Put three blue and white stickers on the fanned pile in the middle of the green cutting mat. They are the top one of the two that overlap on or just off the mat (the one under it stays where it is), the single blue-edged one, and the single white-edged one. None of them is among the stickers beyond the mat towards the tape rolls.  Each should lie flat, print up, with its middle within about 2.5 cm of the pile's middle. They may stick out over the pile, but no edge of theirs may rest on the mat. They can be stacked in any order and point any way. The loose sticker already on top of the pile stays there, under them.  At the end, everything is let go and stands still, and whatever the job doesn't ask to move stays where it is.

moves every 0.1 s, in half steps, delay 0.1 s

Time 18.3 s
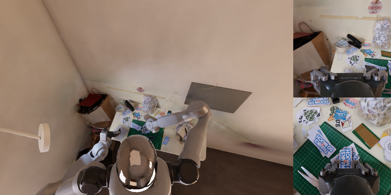C555 R496835393486594530591501542037e579708366 L433803383509558581600499490102e365757254

R502500501500500500511
hold
hold
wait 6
R500488500
R500476500
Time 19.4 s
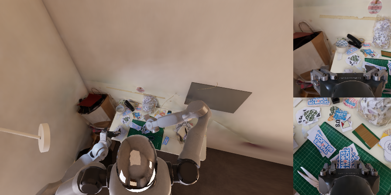C555 R497834393486594530591501541048e579706366 L433803383509558581600499490102e365757254

R489460501500488500500
R476452501500474500500
R467460506502466501500
R465472505502462501500
R467484506501462498500
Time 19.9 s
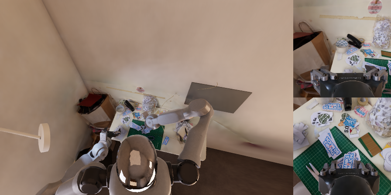C555 R491825393479594525579501562048e578700365 L433803383509558581600499490102e365757254

R468488508501462498500
R467492506500462500500
R468496508500462500500e458468507
R470500509501464498500e448466510
R476500511504468498500
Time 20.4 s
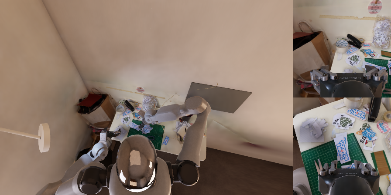C555 R483823395472594516552501585048e572695366 L433803383509558581600499490102e365757254

R484502507501478498500
R487506503500486500500
R488510506500488500500e472492506
R489512501500488500500e471492504
R492508504501490498500
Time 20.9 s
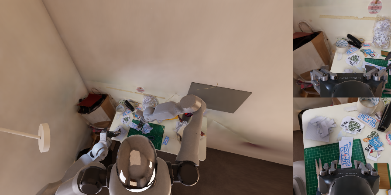C555 R480825395470595512540501592048e565693368 L433803383509558581600499490102e365757254

R492508504501490498500
R490508502500490500500
R490510500500490500500
R493506499
R497504497
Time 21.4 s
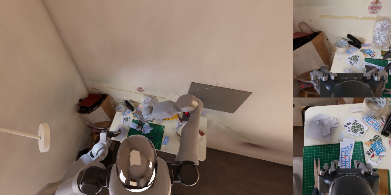C555 R479826396470595510532500595048e561693369 L433803383509558581600499490102e365757254

hold
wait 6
R474514507
R447528514503500500500
R457522509
R474522507e488534508
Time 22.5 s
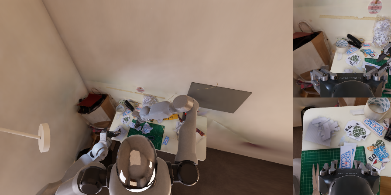C555 R472831397469595511531499595048e556697370 L433803383509558581600499490102e365757254

R480526512e492538507
R483524505
R492516504
R499510504
R500508503
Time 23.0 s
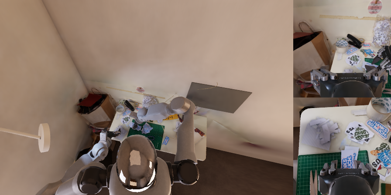C555 R469835398469595511531499595048e554703371 L433803383509558581600499490102e365757254

R500508503
R500508503
R502508501
R502506501e507512501
R502506501502502501472e507510501
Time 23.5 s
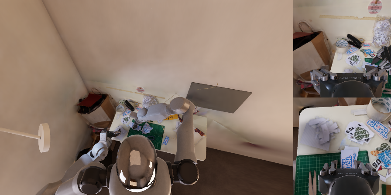C555 R469836399469594511531499595048e554704372 L433803383509558581600499490102e365757254

R503506500502502501472
R502506494498500499481
R503506490498500499485
R503506490498500499485
R503506490498500499485
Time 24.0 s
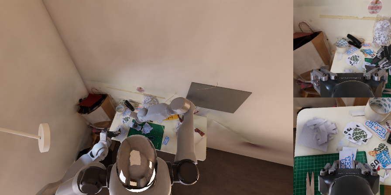C555 R469836400469594513532497595037e554704371 L433803383509558581600499490102e365757254

R503492490
R503478490
R502462494
R497448503
R499466502
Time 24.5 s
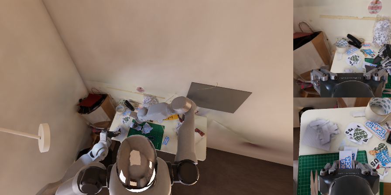C555 R469832398470594512532498595037e555701371 L433803383509558581600499490102e365757254

R499486502
hold
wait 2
R529498493497486500490
R558494485497474500490
R561496495500480500490
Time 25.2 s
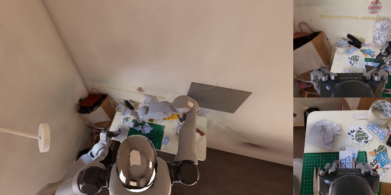C555 R474828397468594508522499598037e559697370 L433803383509558581600499490102e365757254

R553502492500480500490
R551508488498476499490
R553508492498480499490
R534504496500488500490e528504494
R527506499500492500490e527512496
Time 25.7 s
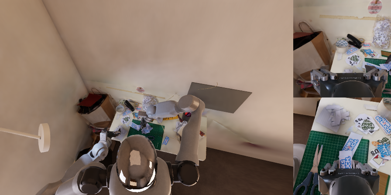C555 R486829395468595502505500600037e565694368 L433803383509558581600499490102e365757254

R521510494499490502490
R521512494500490500490
R520510498500494500490
R514506499500494500490e517512498
R511508499e517516498
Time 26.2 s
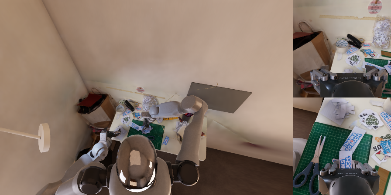C555 R491832394467595499497500600037e569695367 L433803383509558581600499490102e365757254

R506510499
R506510499500498500490
R506510502
R506510502500498500490
R503506500500498500514
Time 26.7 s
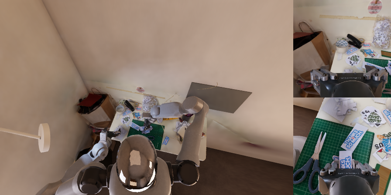C555 R492834394467594498495500600037e571697367 L433803383509558581600499490102e365757254

R502502501500500500514e506510499
R499500502500500500511e506508499
hold
hold
hold
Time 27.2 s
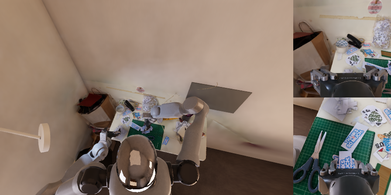C555 R493834394467594498495500600049e571698367 L433803383509558581600499490102e365757254

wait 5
R501490498
R503478500
R519462492500488500500
R537456483500478500500
R556466478500472500500
R563478474500468500500
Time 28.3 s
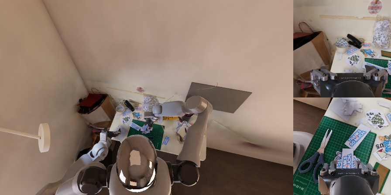C555 R499826391468594493481500598049e575692364 L433803383509558581600499490102e365757254

R567486472500466500495e536482481
R565488470500466500495e536486481
R565490470500468500495
R564492472500468500500
R564494472500466500500
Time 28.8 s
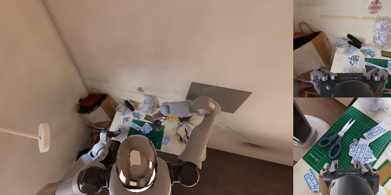C555 R516824384471594484451500587044e583687360 L433803383509558581600499490102e365757254

R565496470498466499500
R565498470498468499500
R564500472500468500500
R560502474500470500500e528502484
R550502476499474502500e526504487
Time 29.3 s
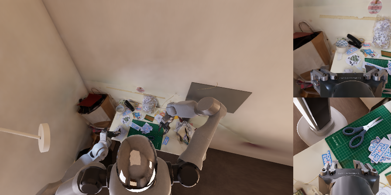C555 R532824378479595476426501568044e588685356 L433803383509558581600499490102e365757254

R536502481499480502500
R520502488500490500500
R515504491500492500500
R518508491500490500500
R518508491500490500500
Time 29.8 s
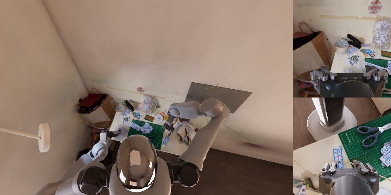C555 R538825375481595473419501559044e591685355 L433803383509558581600499490102e365757254

R515508491499492502500
R511506493499494502500
R512506494500496500500
R509504495500496500500
R509504492500494500500
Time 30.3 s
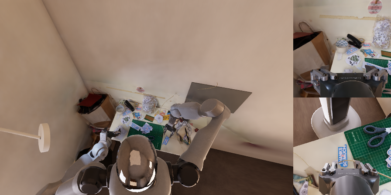C555 R542827374483595472415501553044e592686354 L433803383509558581600499490102e365757254

R508506493500494500500
R505504494
R501502496e510508498
Re508508496
hold
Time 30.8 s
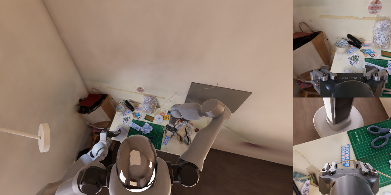C555 R543827373484595472414501551044e592687354 L433803383509558581600499490102e365757254

hold
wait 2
R494516485
R487534474499498502500
R487538471
R491534482
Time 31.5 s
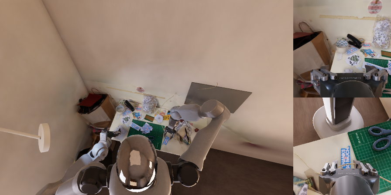C555 R542832370484594471414500550044e592690355 L433803383509558581600499490102e365757254

R495524493
R498516499
R499510504
R499508502
R499508502
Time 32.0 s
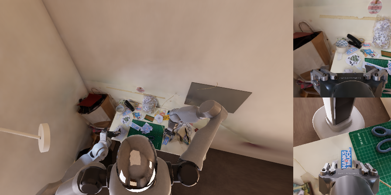C555 R541836368484594471413500550044e591693357 L433803383509558581600499490102e365757254

R499506502
R499504504
R499504504
R500504503501500498471
R500504503501500498471
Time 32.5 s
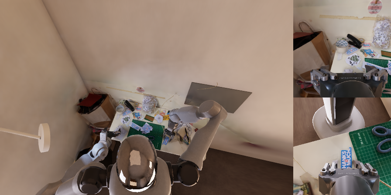C555 R541837369484594471413500550036e591693357 L433803383509558581600499490102e365757254

R500504500500500500479
R501502498500500500484
R501502498500500500484
R501502498500500500484
R500490500
R500478500
R502462501
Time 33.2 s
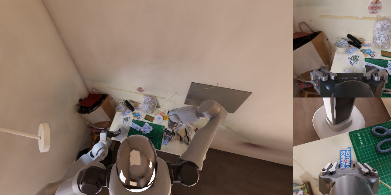C555 R541835369484594471413501550031e591692357 L433803383509558581600499490102e365757254

R500452500
R499468502
R499488502e511498493
Re508506496
hold
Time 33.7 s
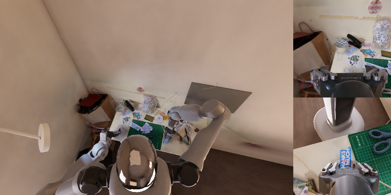C555 R541829369484594471413501550031e593688354 L433803383509558581600499490102e365757254

hold
hold
R476492514
R450484529
R440480539
R440488542
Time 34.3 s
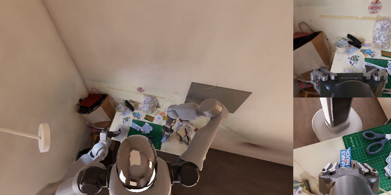C555 R533827373484594471413501550031e588689357 L433803383509558581600499490102e365757254

R440496542
R439498543
R459500531
R456502532
R448504535
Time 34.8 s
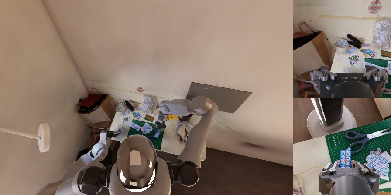C555 R521826381484594471413501550031e579690363 L433803383509558581600499490102e365757254

R435502542e458528523
R458502530502502501490e479524514
R456508529
R454512532
R451510532
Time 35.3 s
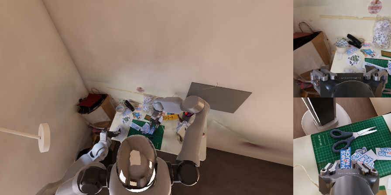C555 R509827388483594471414500551031e571696367 L433803383509558581600499490102e365757254

R464506525
R474508520e491534508
R476512517e497536507
R479512514
R483508512
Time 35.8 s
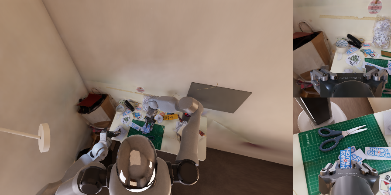C555 R501830393483594471414500550031e565702370 L433803383509558581600499490102e365757254

R487506510
R489508507
R493510505e504524501
R495510503e507524501
R495510503
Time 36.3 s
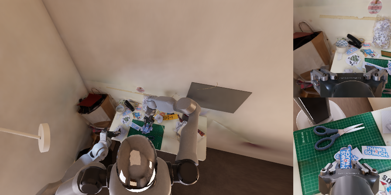C555 R499832395484594471413500550031e563706370 L433803383509558581600499490102e365757254

R496508505
R497504503501500498514
R496502502501500498513
R499500502500500500511
hold
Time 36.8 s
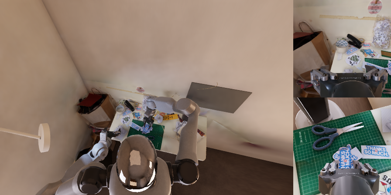C555 R498834395484595472414500551043e563708371 L433803383509558581600499490102e365757254

hold
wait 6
R500488500
R500476500
R502448510
R506428518
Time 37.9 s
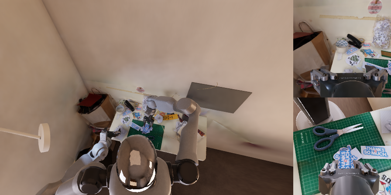C555 R499830395484594471414501551043e564706370 L433803383509558581600499490102e365757254

R510416526
R511416524e530470488
R507450516e522490492
R499484507
hold
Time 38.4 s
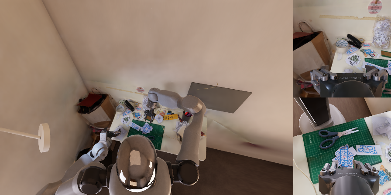C555 R501814400483594471414500551043e568699368 L433803383509558581600499490102e365757254

hold
hold
hold
hold
hold
